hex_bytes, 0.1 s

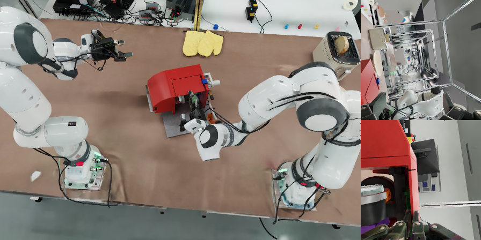R 61 917 601, -23 1 97, 1 -100 1, 4. L -232 763 745, 97 -22 -5, -22 -97 -13, 85. Camera 1110, 1 90 44, 100 -1 0

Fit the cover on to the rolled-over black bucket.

800800800800800800A40800800800800800800006
